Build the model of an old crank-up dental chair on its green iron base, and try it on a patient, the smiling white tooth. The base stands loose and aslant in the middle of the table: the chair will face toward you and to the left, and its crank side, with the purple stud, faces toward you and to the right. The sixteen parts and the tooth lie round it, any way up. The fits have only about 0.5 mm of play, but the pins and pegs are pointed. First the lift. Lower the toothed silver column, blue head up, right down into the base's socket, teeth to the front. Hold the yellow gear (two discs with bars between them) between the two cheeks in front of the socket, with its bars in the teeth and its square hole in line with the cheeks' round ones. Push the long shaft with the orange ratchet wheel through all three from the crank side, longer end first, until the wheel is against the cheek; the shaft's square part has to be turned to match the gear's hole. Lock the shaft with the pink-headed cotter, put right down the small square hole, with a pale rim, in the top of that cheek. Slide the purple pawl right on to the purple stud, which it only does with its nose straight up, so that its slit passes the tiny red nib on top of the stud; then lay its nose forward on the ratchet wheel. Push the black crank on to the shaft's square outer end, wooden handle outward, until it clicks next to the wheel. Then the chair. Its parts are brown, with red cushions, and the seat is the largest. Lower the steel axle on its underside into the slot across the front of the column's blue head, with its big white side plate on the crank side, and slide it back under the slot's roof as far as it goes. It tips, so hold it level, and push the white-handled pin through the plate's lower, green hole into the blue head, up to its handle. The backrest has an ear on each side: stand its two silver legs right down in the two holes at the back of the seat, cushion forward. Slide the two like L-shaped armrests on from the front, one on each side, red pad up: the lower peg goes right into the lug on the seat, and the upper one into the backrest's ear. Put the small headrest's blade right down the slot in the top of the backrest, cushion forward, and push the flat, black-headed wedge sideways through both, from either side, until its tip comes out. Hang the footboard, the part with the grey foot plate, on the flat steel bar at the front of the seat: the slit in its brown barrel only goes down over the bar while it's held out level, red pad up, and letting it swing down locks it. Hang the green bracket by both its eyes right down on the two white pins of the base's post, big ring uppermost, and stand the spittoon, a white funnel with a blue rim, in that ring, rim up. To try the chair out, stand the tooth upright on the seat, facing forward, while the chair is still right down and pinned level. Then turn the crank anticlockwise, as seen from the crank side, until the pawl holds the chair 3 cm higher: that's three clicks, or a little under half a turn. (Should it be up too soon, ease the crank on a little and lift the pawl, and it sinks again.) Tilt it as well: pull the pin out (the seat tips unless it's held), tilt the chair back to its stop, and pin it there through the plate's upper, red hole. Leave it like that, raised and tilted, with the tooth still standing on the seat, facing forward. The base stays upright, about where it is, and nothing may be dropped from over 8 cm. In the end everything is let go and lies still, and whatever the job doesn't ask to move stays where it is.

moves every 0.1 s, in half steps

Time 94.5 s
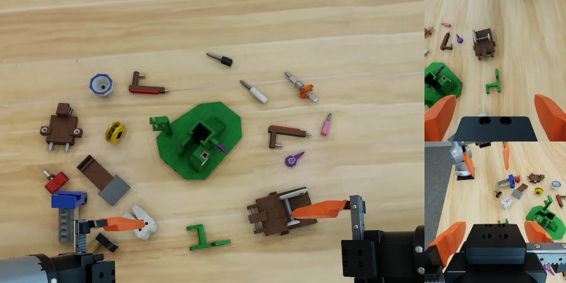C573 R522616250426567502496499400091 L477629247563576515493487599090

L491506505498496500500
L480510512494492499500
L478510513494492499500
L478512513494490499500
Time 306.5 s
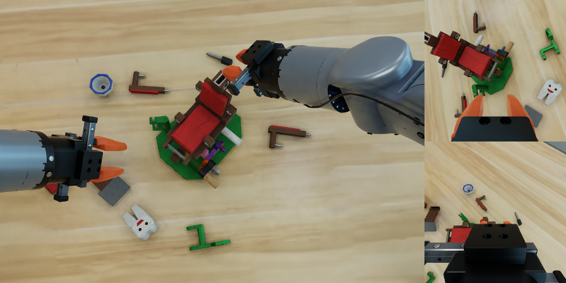C573 R506628319449571548434504425025 L467632283552582522517465592026

R500482516502502500500 L506496501
R497490522 L504498501
R495494526500502498500
R493496527
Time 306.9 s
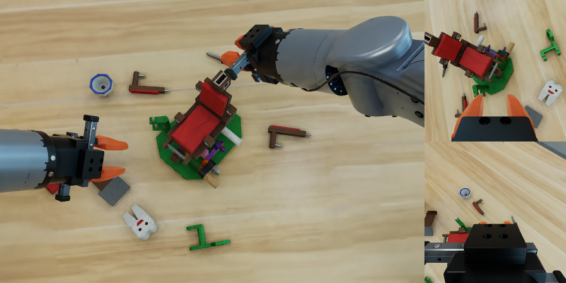C573 R505625324450571549433504426025 L467632283552582522516465592026

R490496529
R492496529500502500500
R492496529
R493496527
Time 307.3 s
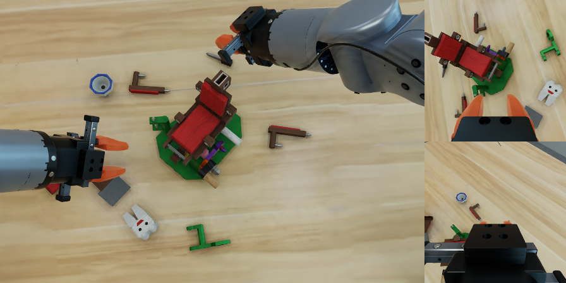C573 R503624329450571550433505426025 L467632283552582522516465592026

R493496527500502500500
R491500527
R489506527500496502500
R489510527500494502500
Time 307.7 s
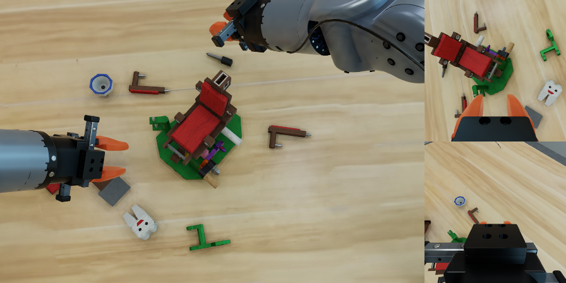C573 R501624335449571549434504425025 L467632283552582522516465592026

R492508529502496500500
R489508527502496500500
R489508527500496502500
R489508527500494502500
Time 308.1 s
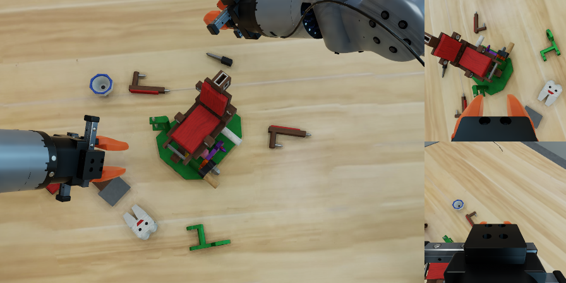C573 R498625340446570548437504423025 L467632283552582522516465592026

R491508527
R489514523500496500500
R488518519500492502500
R490520519500492502500
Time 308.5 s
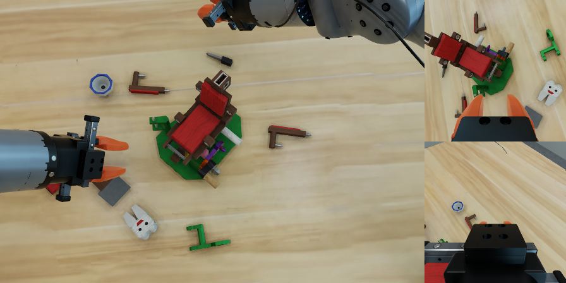C573 R496628344443569545440503420025 L467632283552582522516465592026

R489518521500494502500
R487520521500494502500
R487520521502494500500
R487520521502494500500
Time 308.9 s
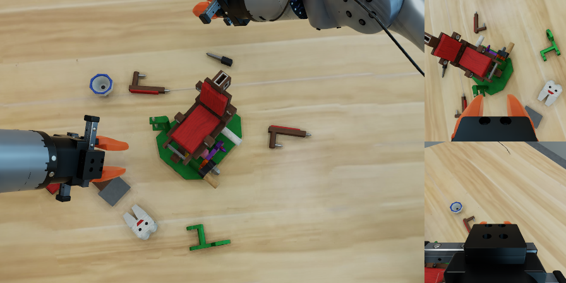C573 R493631348441568543444504417025 L467632283552582522516465592026

R486518518500492502500
R488522515500492502500
R491526511502494502500
R489526509500492502500
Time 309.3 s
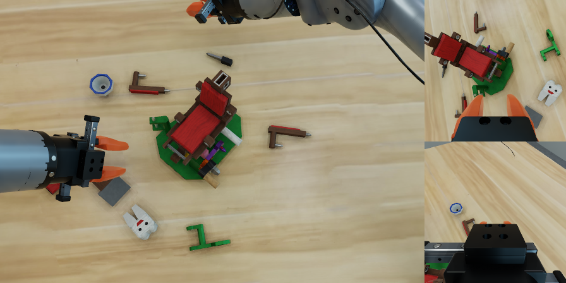C573 R490635351437567539450503414025 L467632283552582522516465592026

R489528507500492502500
R489528511500494502500
R489528507500492502500
R489528509502492502500
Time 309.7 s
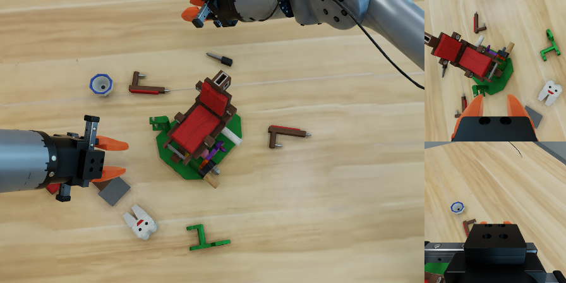C573 R487640352433565536455503411025 L467632283552582522516465592026

R491528507500492502500
R490530503500492502500
R490528503499492504500
R488530498499492504500
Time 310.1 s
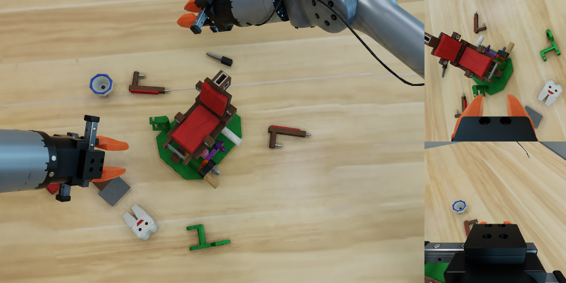C573 R484646353429563532461502408025 L467632283552582522516465592026

R490530501500492502500
R490530499500492502500
R490528501499492504500
R490530499499492504500
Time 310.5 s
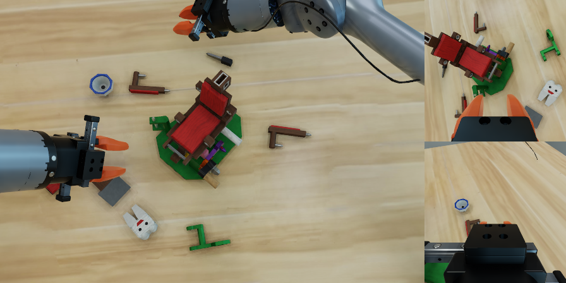C573 R482651352426561527467501406025 L467632283552582522516465592026

R492530501500492502500
R492530497500492502500
R490528497499494504500
R491530495498492504500
